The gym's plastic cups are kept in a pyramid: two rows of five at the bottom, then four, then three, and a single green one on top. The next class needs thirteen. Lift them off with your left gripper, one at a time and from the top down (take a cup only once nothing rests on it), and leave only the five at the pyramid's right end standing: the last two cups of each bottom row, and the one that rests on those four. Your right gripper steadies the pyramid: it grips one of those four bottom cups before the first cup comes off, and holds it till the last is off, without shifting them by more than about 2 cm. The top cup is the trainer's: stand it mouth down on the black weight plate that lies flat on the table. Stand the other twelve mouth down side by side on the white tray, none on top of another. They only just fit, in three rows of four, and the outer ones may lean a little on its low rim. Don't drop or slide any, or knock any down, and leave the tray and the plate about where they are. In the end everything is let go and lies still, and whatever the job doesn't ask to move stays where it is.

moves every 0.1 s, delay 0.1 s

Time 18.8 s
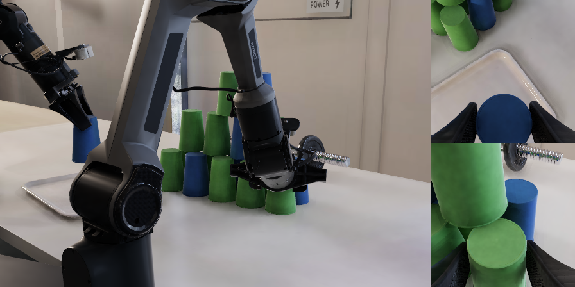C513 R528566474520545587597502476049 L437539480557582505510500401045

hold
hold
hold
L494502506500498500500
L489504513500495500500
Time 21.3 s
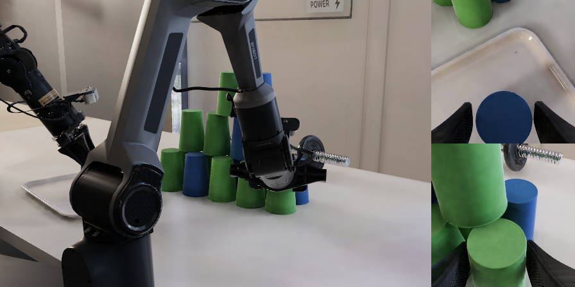C513 R528566474520545587597502476049 L437558486555583510517500402054

L513422502500499497506
L526414502500500496500
L535415503500500496500
L549426504500501496500
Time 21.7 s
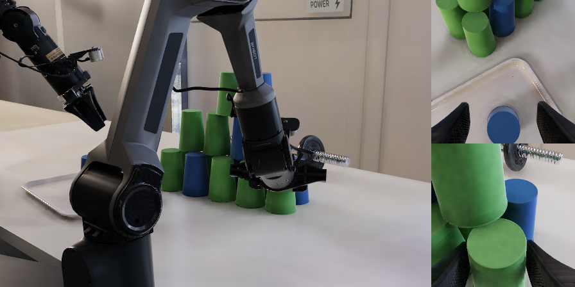C513 R528566474520545587597502476049 L443536487557581511518500402059

L558436504500500496500
L568450505500500496500
L573457505500500496500
L576463506500501496500
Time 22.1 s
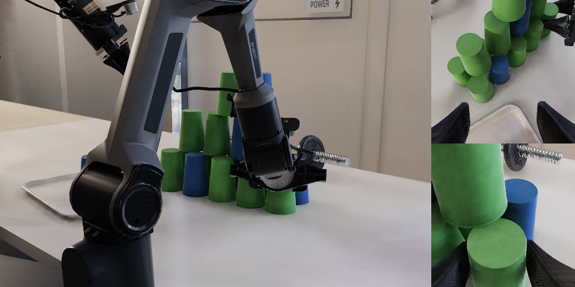C513 R528566474520545587597502476049 L468515489562578511518500402059

L577467505500501496500
L568475504
L559481504
L540491502
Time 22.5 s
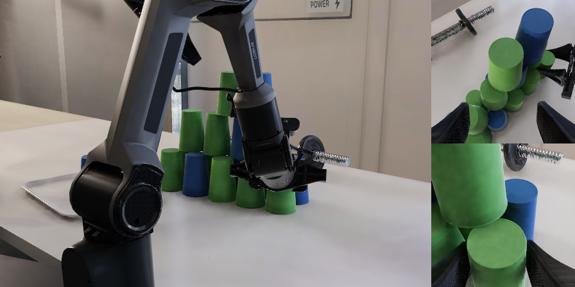C513 R528566474520545587597502476049 L490509491564576512518500402059

L526499500
L512499499
L505495498
L501491497
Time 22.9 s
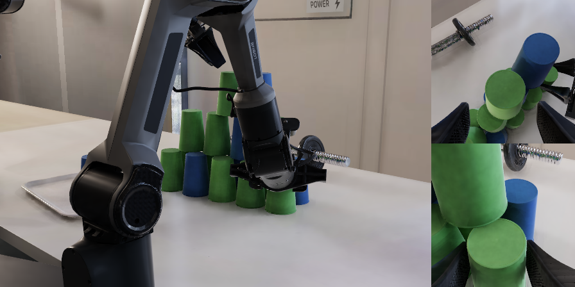C513 R528566474520545587597502476049 L499511493563577511518500402059

L500490497
L499490497
L499491497
L499492497
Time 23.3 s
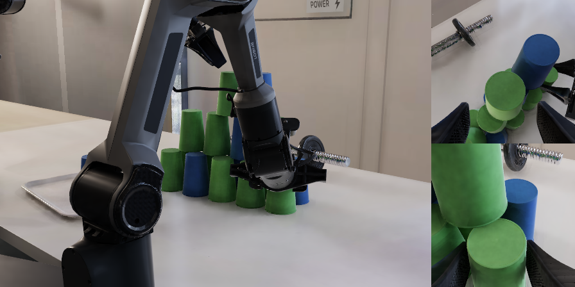C513 R528566474520545587597502476049 L499510492563577511518500402059

L499493497
L499494498
L499495498
L500496499
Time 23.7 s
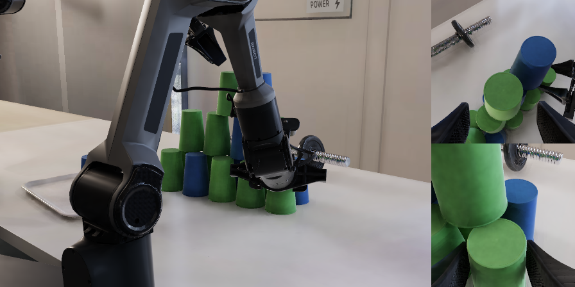C513 R528566474520545587597502476049 L499509492564576511517499402059

L500498499
hold
hold
hold
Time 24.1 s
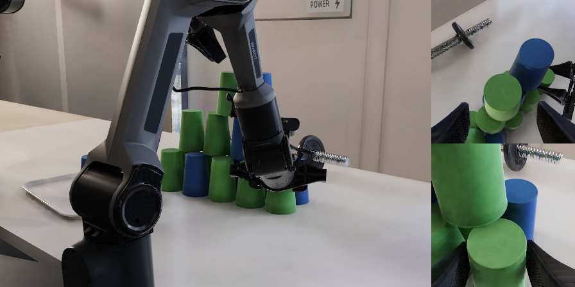C513 R528566474520545587597502476049 L499508492564576511517499402059

hold
L504506501
L507510501
L513518502
L519526503
L521527504
L520525503
L516517502
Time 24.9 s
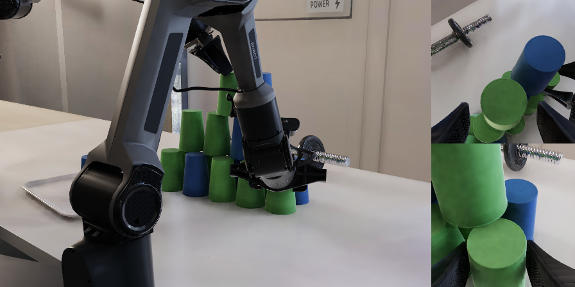C513 R528566474520545587597502476049 L503515493563577511517500402059

L513512502
L509506502
L507504501
L506502501500500498495
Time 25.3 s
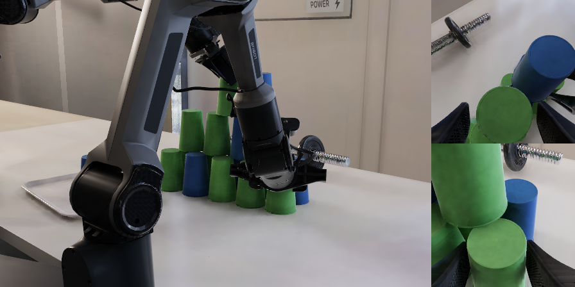C513 R528566474520545587597502476049 L506519493563577511517500402059

L506502501500500498495
L505503501500500498492
L504503500500500499492
L503504500500499500492
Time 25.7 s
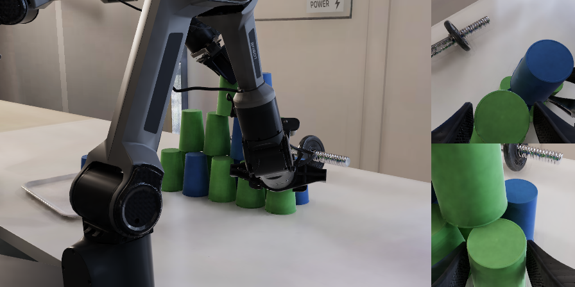C513 R528566474520545587597502476049 L507518493565575511517499401049

L501505500500499500492
L499493501500500500492
L497482501500500500492
L471481499500500501495
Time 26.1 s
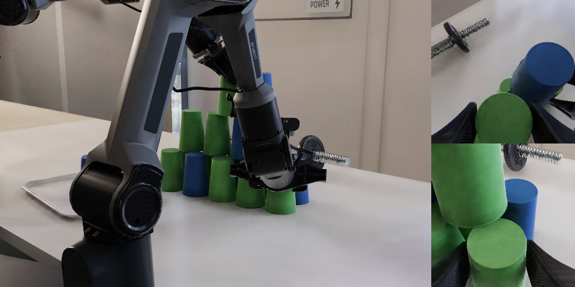C513 R528566474520545587597502476049 L507518493565575511517499401045

L444484497500499501506
L423497497
L417503498
L415511499501498498500
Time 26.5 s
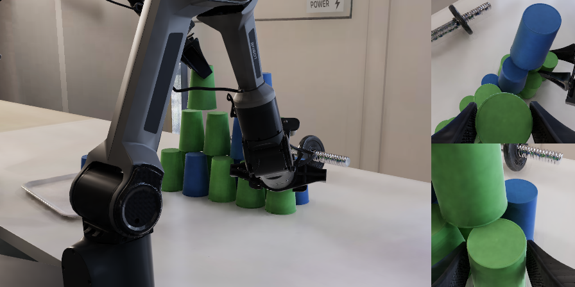C513 R528566474520545587597502476049 L489516491563577510517499402045

L415516499
L415518499
L415519500501497499500
L417520500501497499500
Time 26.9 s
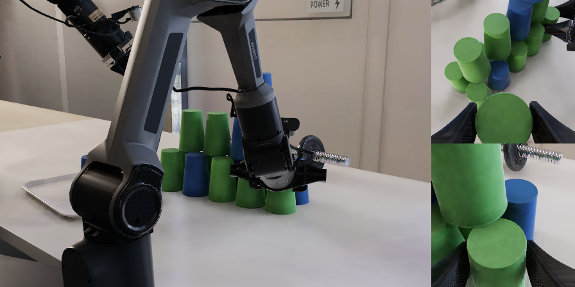C513 R528566474520545587597502476049 L460522489563577511518499402045

L418522500500497499500
L431527501501497499500
L443531501
L468529502
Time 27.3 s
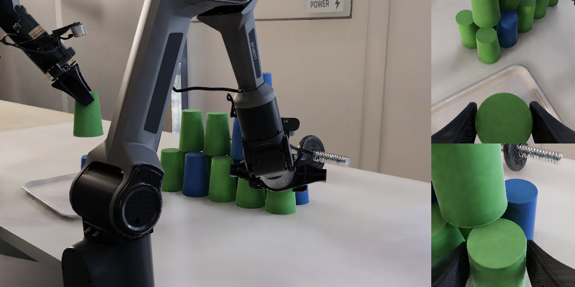C513 R528566474520545587597502476049 L432531488563577513521499402045

L486525504
L497513504
L500505503
L500502503
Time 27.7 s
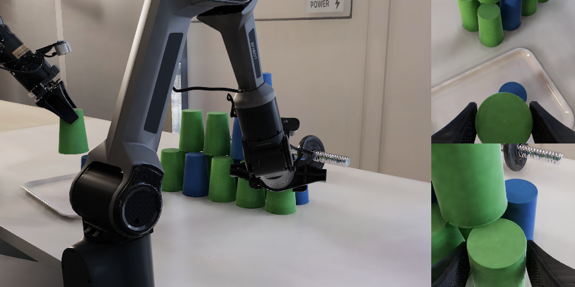C513 R528566474520545587597502476049 L429536488564576513521499402045

L499502503
L498503502
L498503502
L498503502
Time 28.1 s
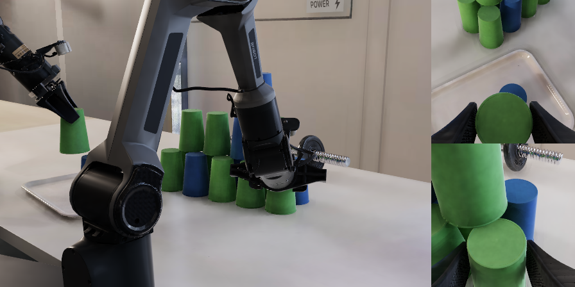C513 R528566474520545587597502476049 L429536489564576513521499402045

L499502502
hold
hold
hold
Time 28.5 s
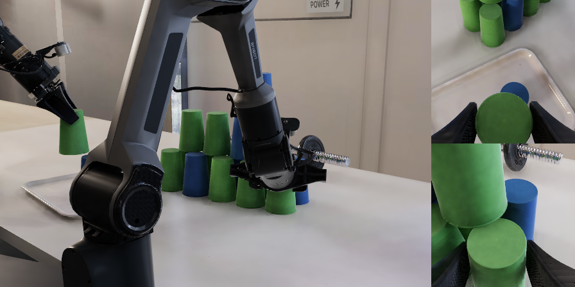C513 R528566474520545587597502476049 L429537489564576514522499402045

hold
L494498506500497500500
L488495512500494500500
L483503520500490500500
L479512525499487500500
L489531519499490501500
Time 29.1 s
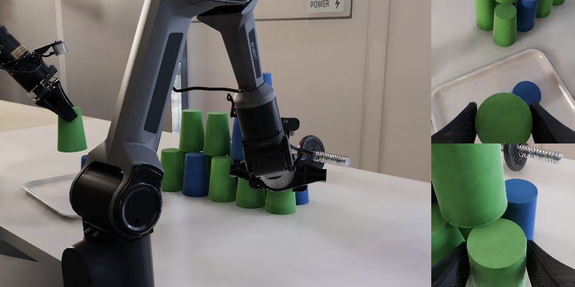C513 R528566474520545587597502476049 L425538495562576520532500405045

L503543512499495499500
L513542506
L514538504
L512528503
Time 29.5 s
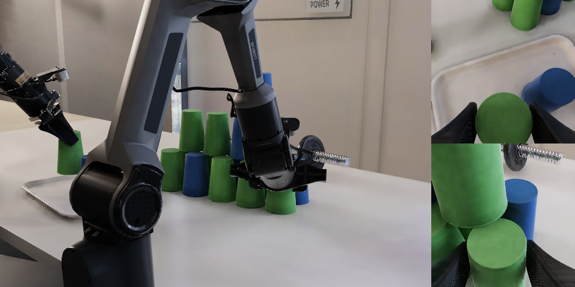C513 R528566474520545587597502476049 L425553499560577522536499407045

L510520503
L508514502
L505512501501499499500
L503507501
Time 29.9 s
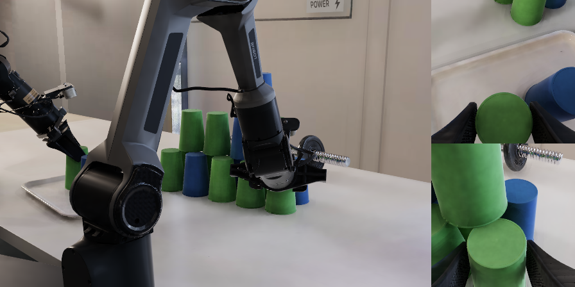C513 R528566474520545587597502476049 L428559499561576522535499406045

L501503500
hold
L500501498
L500500498
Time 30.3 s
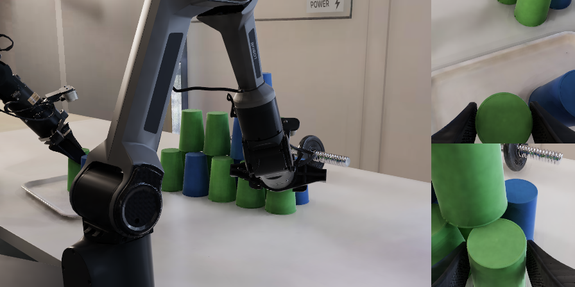C513 R528566474520545587597502476049 L428560500561575524537500407045

L500501498
L500501498
hold
hold
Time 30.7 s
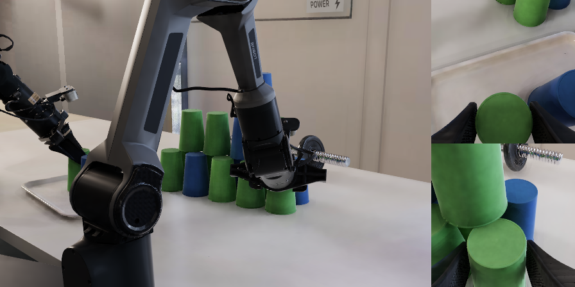C513 R528566474520545587597502476049 L428560500561575524537500407045

hold
hold
L500500500500500501514
L500500500500500501508
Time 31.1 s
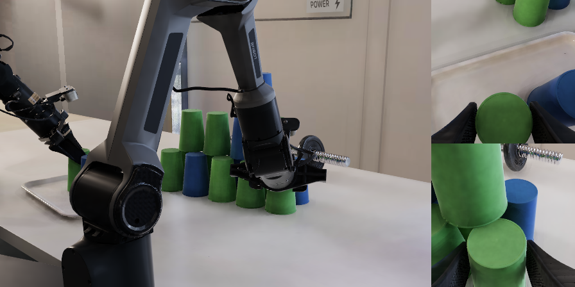C513 R528566474520545587597502476049 L428560500561575524537499407050

L500487500
L500474500
L505447498500501499506
L511428499501501498506
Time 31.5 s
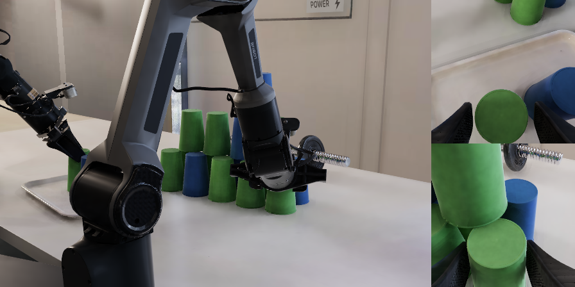C513 R528566474520545587597502476049 L428556499561577521535498406055

L522421500503502497500
L531422497502505497500
L545432491501507496500
L555439487502509496500
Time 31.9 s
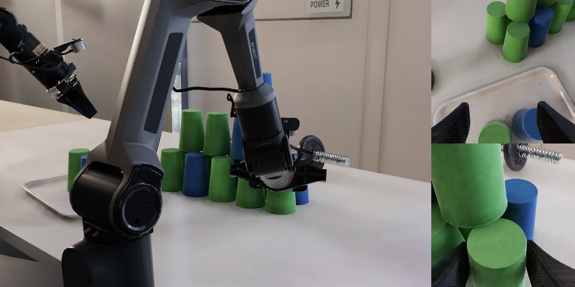C513 R528566474520545587597502476049 L436532498564574521532499405059

L565453485501509497500
L570461485501509496500
L573467486501508496500
L575471485501507495500
